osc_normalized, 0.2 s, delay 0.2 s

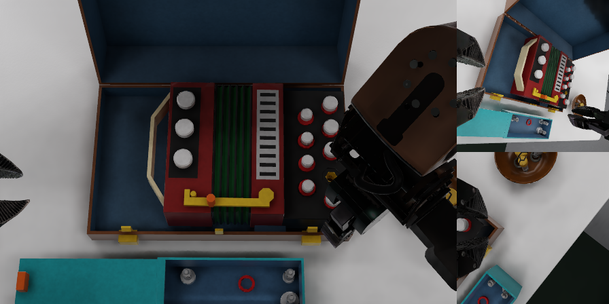R 375 -133 78, 1 -1 -100, -65 76 -2, 26. L 380 248 155, 23 -70 -68, -95 -32 1, 29. Camera 159 0 861, 36 2 -93, 3 -100 -1

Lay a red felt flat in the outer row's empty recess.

[-0.075, 0.149, 0.004, -0.003, 0.007, -0.214, 0.45, 0.000, 0.000, 0.000, 0.000, 0.000, 0.000, 0.37]
